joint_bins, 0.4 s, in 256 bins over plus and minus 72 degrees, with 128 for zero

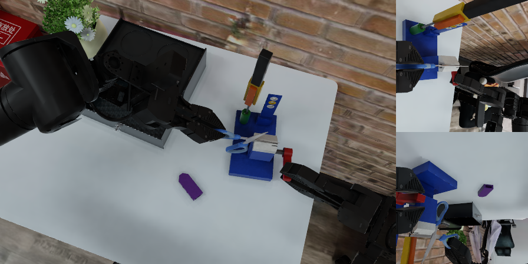R joints -15 -43 16 -84 51 -67 16, 416 -93 91, 24 91 -34, 10 33 94, 22. L joints -33 57 -31 -124 38 50 -46, 420 75 157, 17 -75 -64, -97 -23 0, 7. Camera 174 15 771, 35 14 -93, 38 -93 0

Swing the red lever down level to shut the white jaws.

134 119 142 117 56 166 172 41 128 128 128 128 128 128 128 0
